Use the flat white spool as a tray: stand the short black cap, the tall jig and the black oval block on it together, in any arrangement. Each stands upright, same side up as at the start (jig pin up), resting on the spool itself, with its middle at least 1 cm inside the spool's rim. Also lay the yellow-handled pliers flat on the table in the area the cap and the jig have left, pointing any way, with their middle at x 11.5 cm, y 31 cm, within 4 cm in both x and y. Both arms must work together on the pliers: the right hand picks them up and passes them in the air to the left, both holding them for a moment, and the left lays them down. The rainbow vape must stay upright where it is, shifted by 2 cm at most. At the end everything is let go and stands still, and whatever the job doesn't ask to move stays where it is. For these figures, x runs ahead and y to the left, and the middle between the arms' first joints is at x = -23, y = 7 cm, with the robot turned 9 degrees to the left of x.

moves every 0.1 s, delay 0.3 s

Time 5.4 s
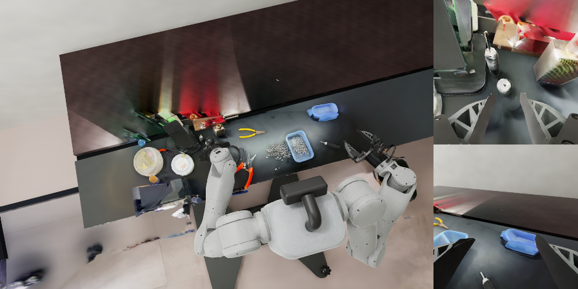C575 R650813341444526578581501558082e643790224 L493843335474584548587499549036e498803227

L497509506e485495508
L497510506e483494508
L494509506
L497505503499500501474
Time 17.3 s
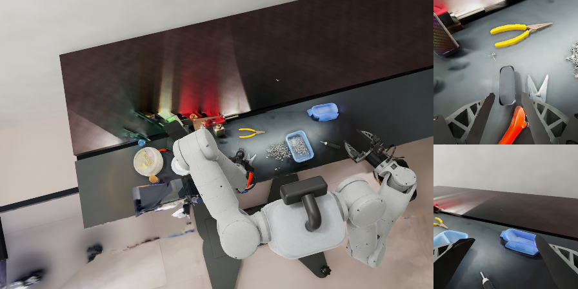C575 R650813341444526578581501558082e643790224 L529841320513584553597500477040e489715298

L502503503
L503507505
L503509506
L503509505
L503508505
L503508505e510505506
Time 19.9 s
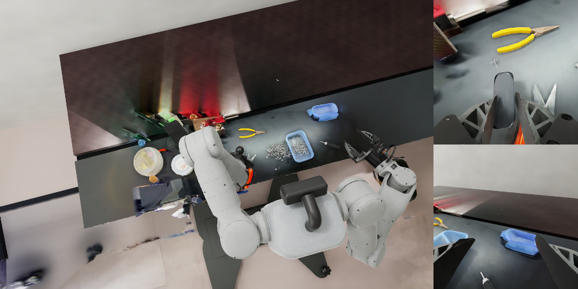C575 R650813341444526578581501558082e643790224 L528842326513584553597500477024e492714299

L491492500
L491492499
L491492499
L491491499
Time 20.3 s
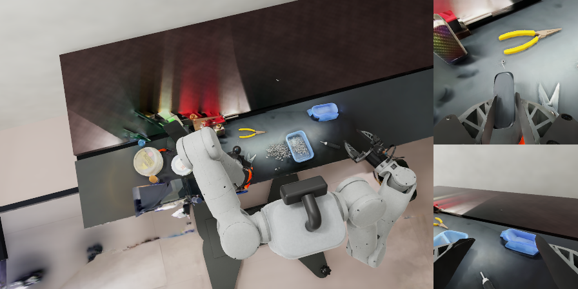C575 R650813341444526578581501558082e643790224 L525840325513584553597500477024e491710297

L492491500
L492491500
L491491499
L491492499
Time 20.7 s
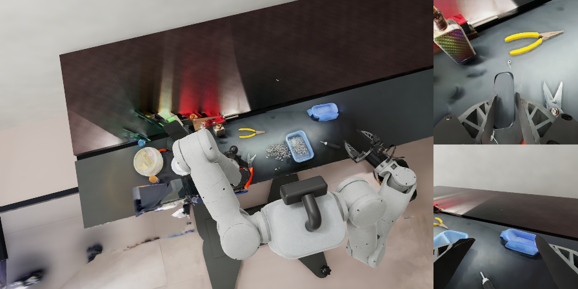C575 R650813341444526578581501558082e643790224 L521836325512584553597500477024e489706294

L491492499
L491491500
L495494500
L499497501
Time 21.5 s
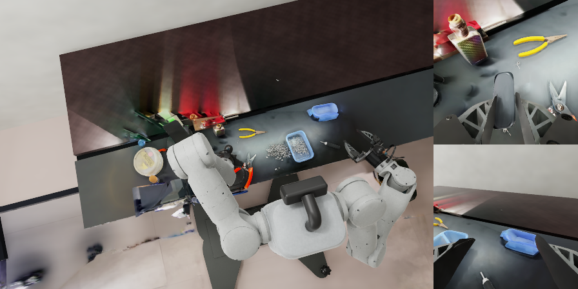C575 R650813341444526578581501558082e643790224 L516832324513584553597500477024e486701289

L467498518506502499490e488500492
L449498519507503499490e483501488
L435497513507505500490e480501485
L425498499505507502490e478501483
L422499482502509503490e478502481
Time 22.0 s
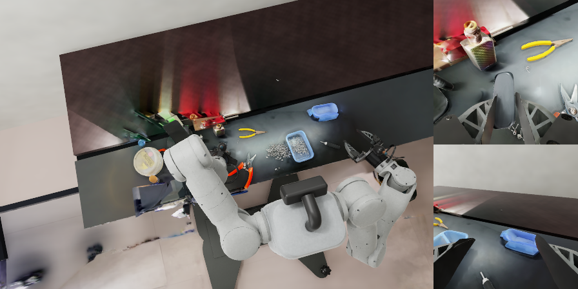C575 R650813341444526578581501558082e643790224 L506831329517580558596499473024e482701286

L424501466498510503490e478503480
L431502454495510503490e481503481
L442501449494509503490e484503483
L457501454493507503490e488502487
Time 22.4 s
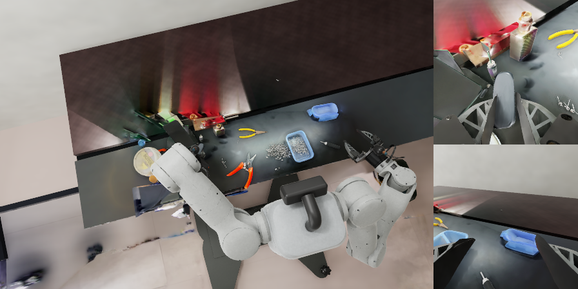C575 R650813341444526578581501558082e643790224 L477831322525579557591501458024e474702279

L474500471495504502490e493501492
L489499489e497501497
L497499498
hold
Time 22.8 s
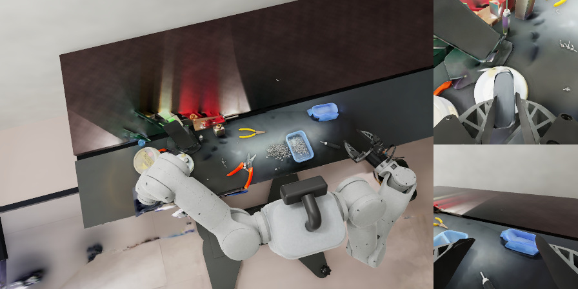C575 R650813341444526578581501558082e643790224 L460832304528584546586500448024e469702274

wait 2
L499503504
L499506507
L499508509
L499509509e491507493
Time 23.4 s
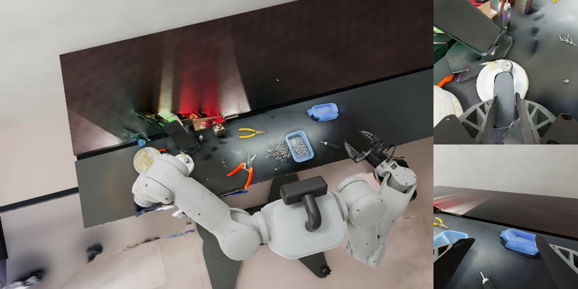C575 R650813341444526578581501558082e643790224 L459832304528584546585500448024e468703273

L499509509e490508492
L499507511
L498508510
L498509509
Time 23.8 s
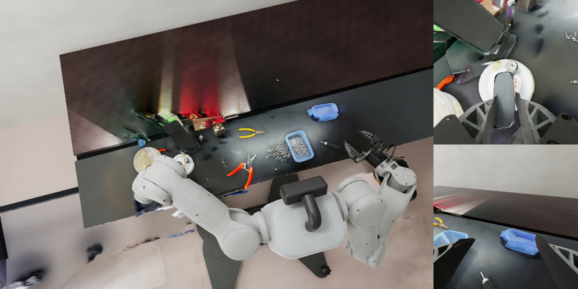C575 R650813341444526578581501558082e643790224 L458835308528584546585500448024e466706273

L499509508
L499509508
L499510508
L499510507
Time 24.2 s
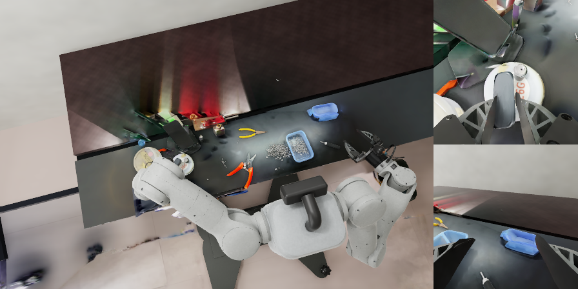C575 R650813341444526578581501558082e643790224 L457838311528584546585500448024e465709273

L500511505
L500512504
L501511502
L501509501
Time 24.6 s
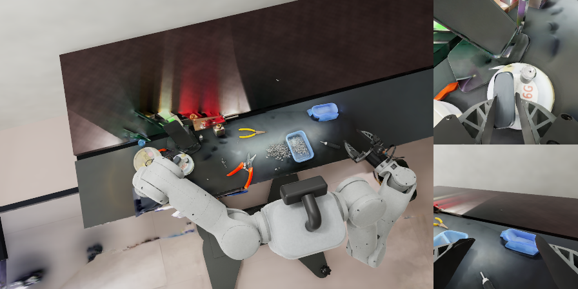C575 R650813341444526578581501558082e643790224 L456842314528584546585500448024e464713274

L501505500500499499515
L500501501500499500515
L500500501500500500510
hold
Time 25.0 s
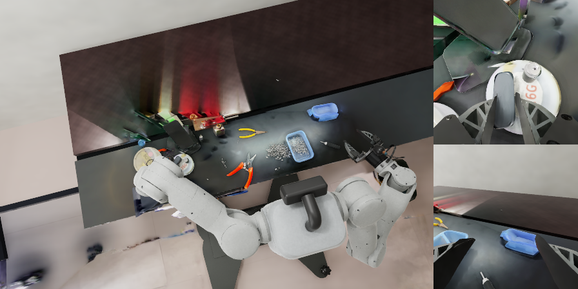C575 R650813341444526578581501558082e643790224 L456845314528584546586500448027e463715275

L499496499
L499493496
L498490496
L498490496
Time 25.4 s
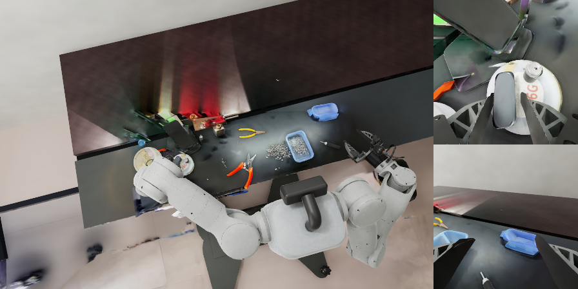C575 R650813341444526578581501558082e643790224 L456844314528584546586500448037e463714274

L498489498
L498489498
L499488499
L500489500
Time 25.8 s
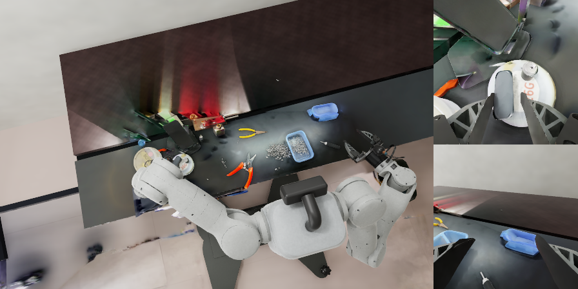C575 R650813341444526578581501558082e643790224 L455841312528584546586500449037e464712273

L500489501
L499489500
L499493500
L500497501
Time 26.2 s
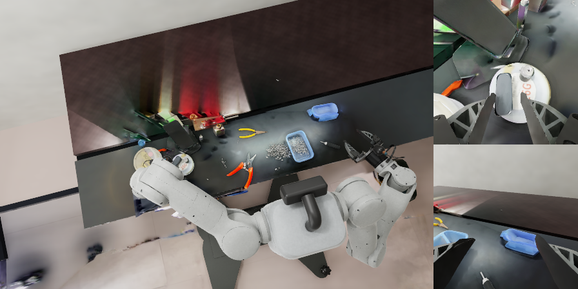C575 R650813341444526578581501558082e643790224 L455836312528584546586500448037e465708272

hold
hold
hold
L505498510500501501500e504497504
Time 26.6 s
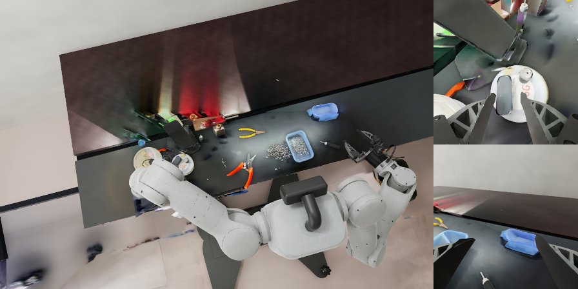C575 R650813341444526578581501558082e643790224 L455835312528584546585500448037e467705274

L521492533499504502500e515491514
L545485558497508503500e528485525
L564482566496512503500e537483530
L568484554497512502500e537485527
L550490532498508502500e527491517
L523496512499504501500e512496507
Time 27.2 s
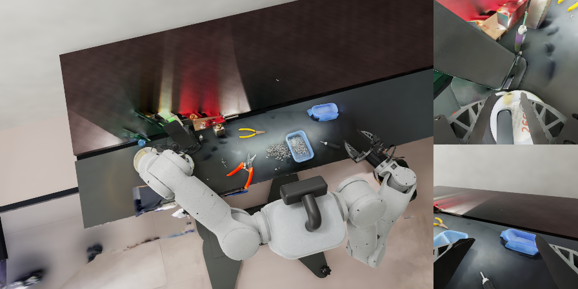C575 R650813341444526578581501558082e643790224 L472830333529588538580500440037e475702280

L506499503
hold
hold
hold
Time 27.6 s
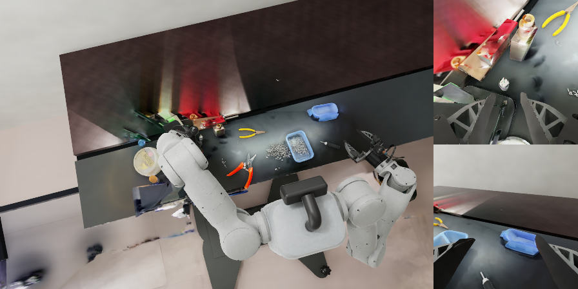C575 R650813341444526578581501558082e643790224 L481828338530589536577500436037e481700285

L502504502500500500494
L503508504500500500494
L503510505
L503511504
L504511504
L504510504
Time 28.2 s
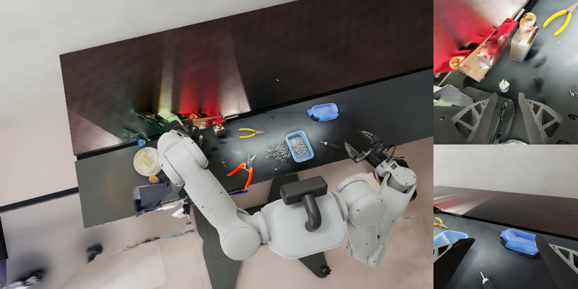C575 R650813341444526578581501558082e643790224 L482831340530589536577500436032e481702286

L504510504
L504511504
L504511504
L504511504
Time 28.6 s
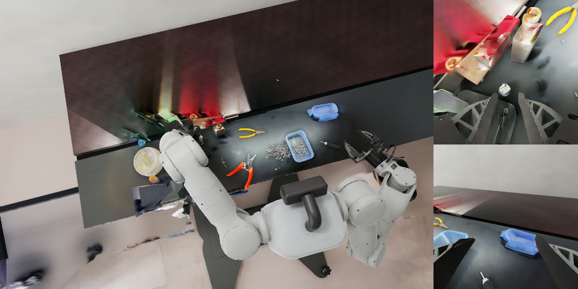C575 R650813341444526578581501558082e643790224 L483835342530589536577500436032e481705288

L504511504
L504511504
L502506502500500500476
L501502500500500500476
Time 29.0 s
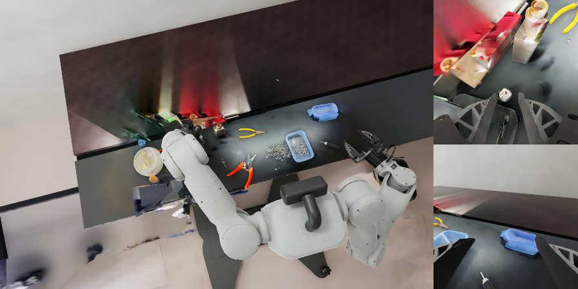C575 R650813341444526578581501558082e643790224 L485839343530589536577500436032e481708290

L500500500500500500488
L500500500500500500492
L501500500500500500492
L501500500500500500492
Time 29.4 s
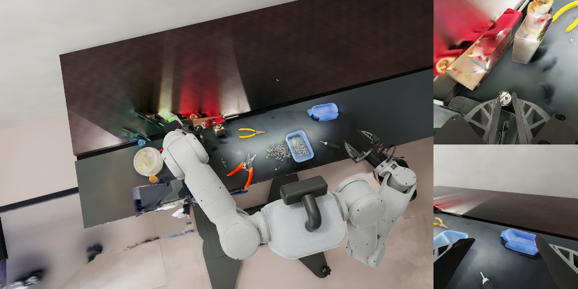C575 R650813341444526578581501558082e643790224 L485840343530589536577500436017e481709291

L501496500
L501491500
L500488499
L499489496
L500490494
L501490493
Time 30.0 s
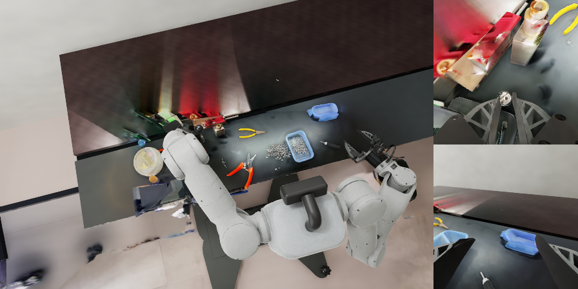C575 R650813341444526578581501558082e643790224 L486838343530588536577500436017e482708290

L500491493
L500491493
L501491493
L501491493
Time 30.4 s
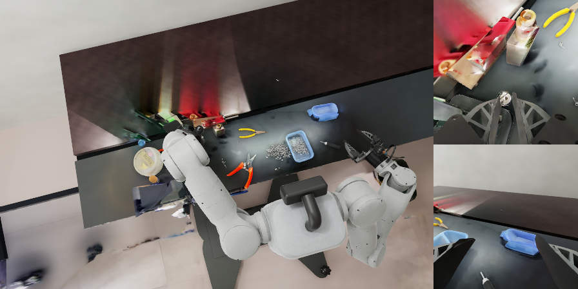C575 R650813341444526578581501558082e643790224 L486834340530589535577500436017e482703288

L501492492
L500492492
L501491492
L501491493
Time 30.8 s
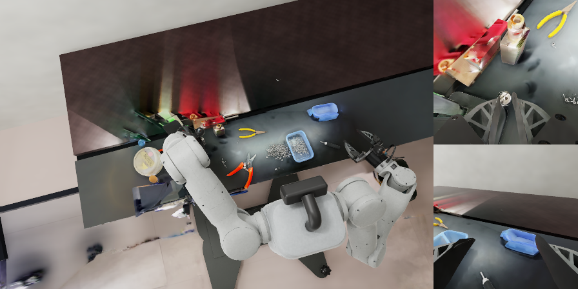C575 R650813341444526578581501558082e643790224 L487831337530589535577500436017e483700286

L501491493
L500492493
L500495496
L499498499
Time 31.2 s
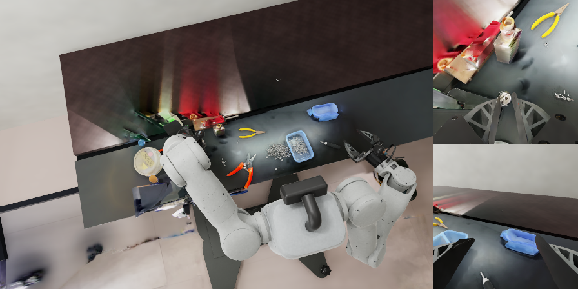C575 R650813341444526578581501558082e643790224 L488828334530589535577500436017e483697284

hold
hold
L492497497501501500490e497499497
L474493488502504501490e489497489
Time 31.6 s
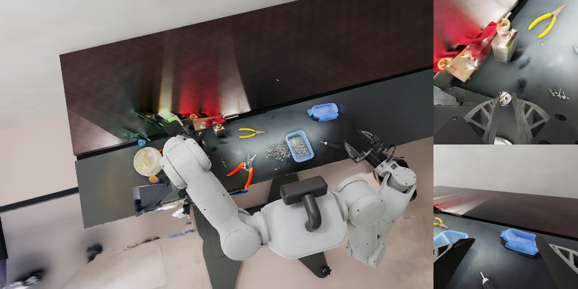C575 R650813341444526578581501558082e643790224 L488827333530589535576500435017e482695281

L454490474502507502490e480497479
L444490459501509501490e474498471
L446492447500509500490e473500469
L457496446498507499490e478501472
L474499461498504499490e486501481
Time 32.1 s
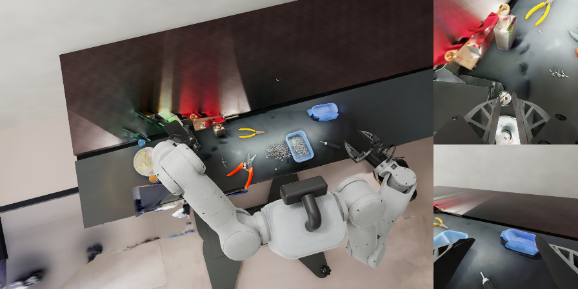C575 R650813341444526578581501558082e643790224 L471823319534588532567502425017e476694275

L489499485e494500492
L498499497
hold
hold
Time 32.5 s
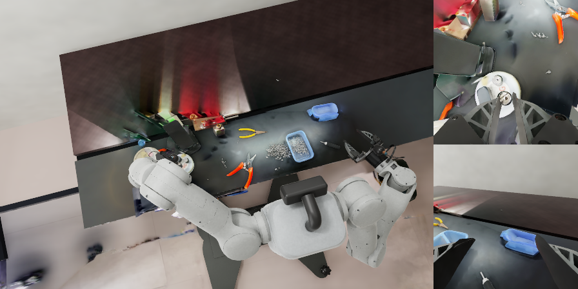C575 R650813341444526578581501558082e643790224 L463823306536589529562500422017e471695268

hold
L500504500
L500509500
L500511500
L501511500
L501511500
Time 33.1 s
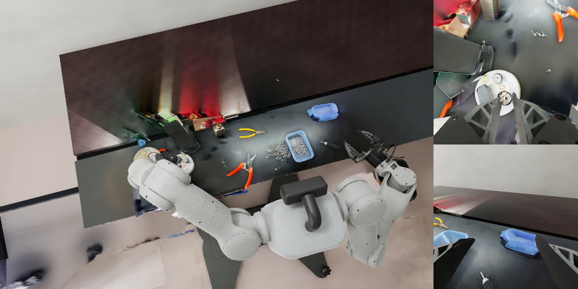C575 R650813341444526578581501558082e643790224 L462824306536589529563500422017e470696269

L501511500
L501511500
L501511500
L501511500
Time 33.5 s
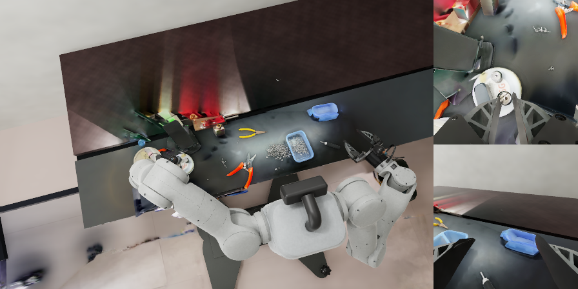C575 R650813341444526578581501558082e643790224 L462828306536589529563500422017e469699270

L500511501
L500511501
L501511500
L501507500
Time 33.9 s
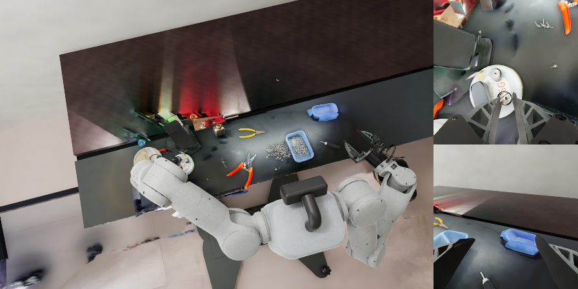C575 R650813341444526578581501558082e643790224 L462832306536589529563500422017e467702271

L501505500
L501505501
L501504500500500500514
L500501500500500500514
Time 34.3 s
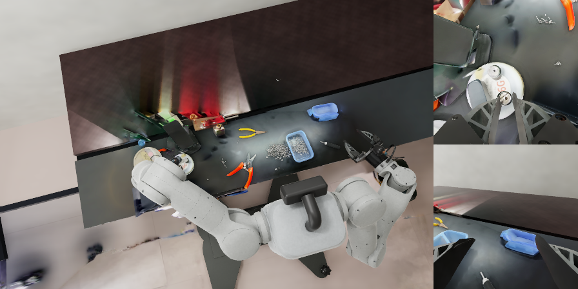C575 R650813341444526578581501558082e643790224 L462835306536589529563500422017e467705272

L500500501500500500510
hold
L499496499500500500540
L497491498500500500540
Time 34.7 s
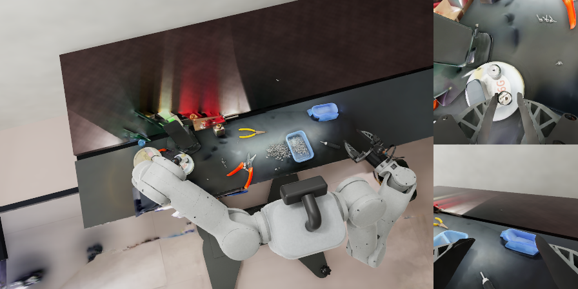C575 R650813341444526578581501558082e643790224 L462836306536589529563500422029e466705272

L495489497500500500526
L496488498500500500507
L497488498
L498488499
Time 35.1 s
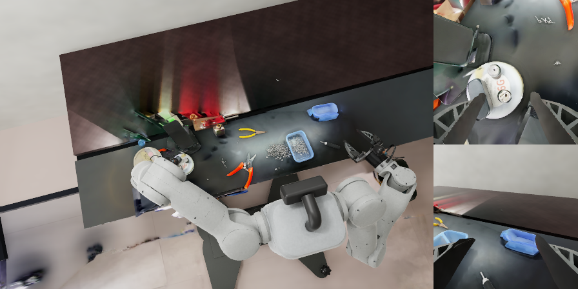C575 R650813341444526578581501558082e643790224 L461833305536589529562500422069e467703271

L499492500
L500497501
hold
hold
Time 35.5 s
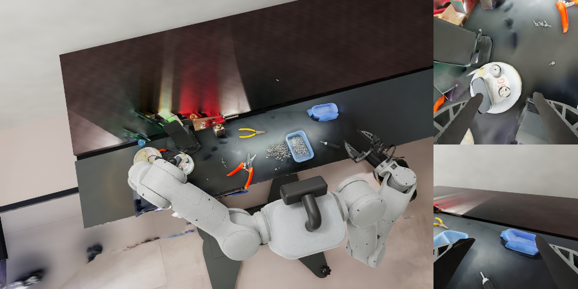C575 R650813341444526578581501558082e643790224 L461829305536589529562500422070e468700270

hold
R486504502499496497460
R472508504497492494460
R465509506497489494470
R465509506497489494489
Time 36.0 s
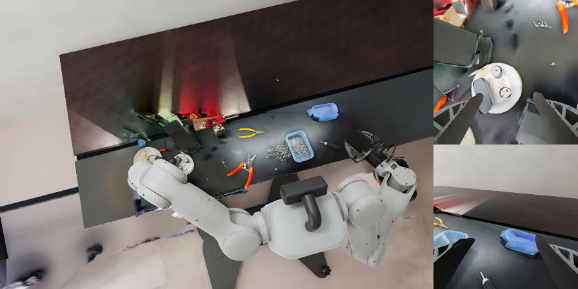C575 R646814342442529576579500561059e644790225 L461829305536589529562500422070e468700270

R464509506497489493500
R464508506497489493500
R464508506497490494500
R464508505497490494500
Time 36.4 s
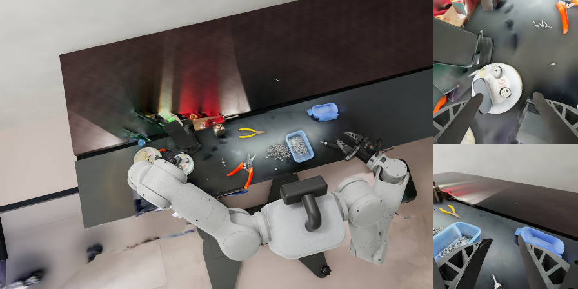C575 R634818343435538566570496571039e647790227 L461829305536589529563500422070e468700270

R464508505497489493500
R464508506498489493500
R464508506498489494500
R464509505497489494500
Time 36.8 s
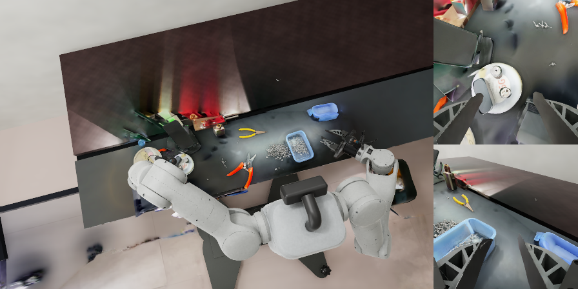C575 R620822345431548554559493581039e651790232 L461829305536589529562500422070e468700270

R464508506497489493500
R464508506497489493500
R464508506497489494500
R465509506497490494500
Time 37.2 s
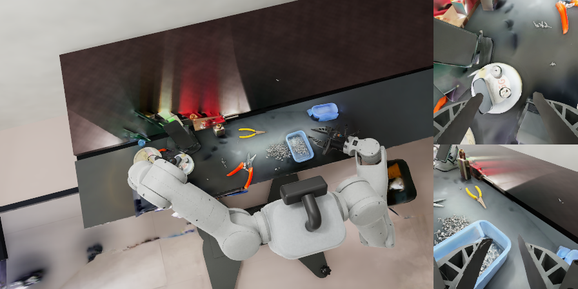C575 R604827347429558539543492590039e656791243 L461829305536589529562500422070e468700270

R465509505497490494500
R465509505497489493500
R465509505497489493500
R465509506497489494500
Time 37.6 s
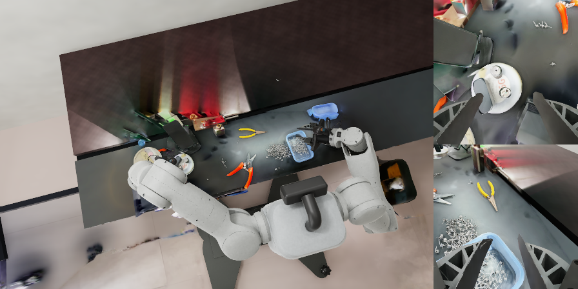C575 R592831349429565528531493595039e659793255 L461829305536589529563500422070e468700270

R465509506497489494500
R466509506497489493500
R480505504499494496500
R483504504499495497500
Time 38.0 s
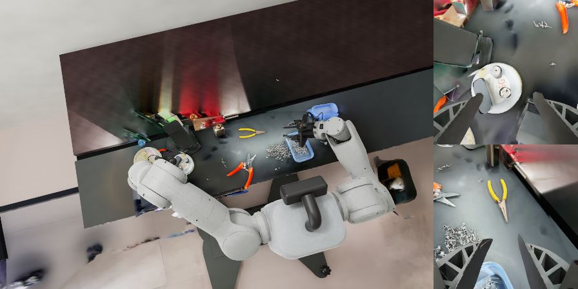C575 R576835351434574512513495599039e657794271 L461829305536589529563500422070e468700270

R480507503498494495500
R478505504498494496500e492496529
R487502503499496498500e498494519
R492503503499497498500
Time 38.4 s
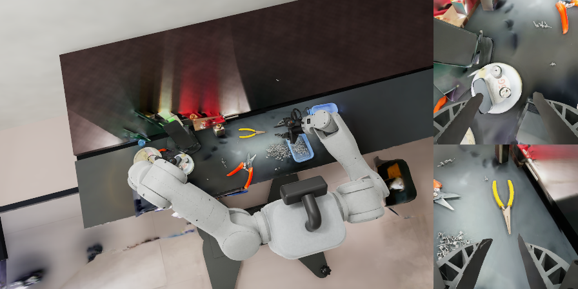C575 R569838352438578506505497600039e654794281 L461829305536589529563500422070e468700270

R490504502499497498500
R490503501499497498500
R492502501499497498500
R493502501e499495512
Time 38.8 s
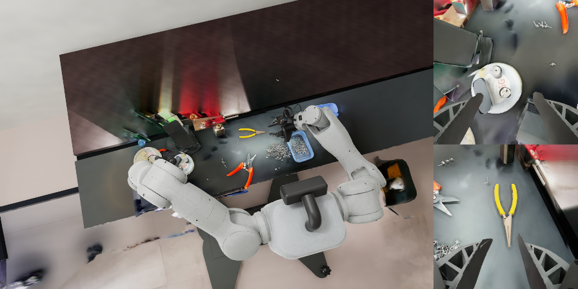C575 R563839353440580501499498600039e651793289 L461829305536589529563500422070e468700270

R494502501499499499500e501494511
R497503501499498498500
R496502501
R495502501500499499500
